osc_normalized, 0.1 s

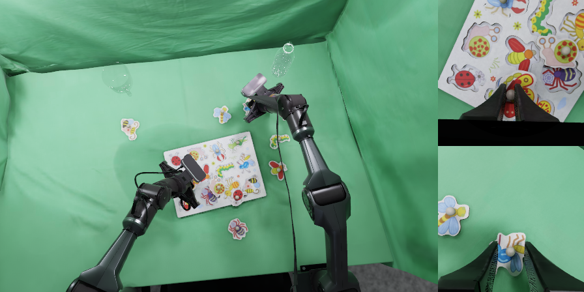R 582 -152 39, 38 33 -86, 65 -76 0, 26. L 341 82 58, 22 -26 -94, -83 -56 -4, 11. Camera 251 -7 1037, 19 -2 -98, -10 -100 0

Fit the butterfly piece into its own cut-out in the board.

[0.000, 0.000, 0.000, 0.000, 0.000, 0.000, 0.45, -0.036, 0.001, -0.002, 0.017, -0.001, 0.115, 1.00]
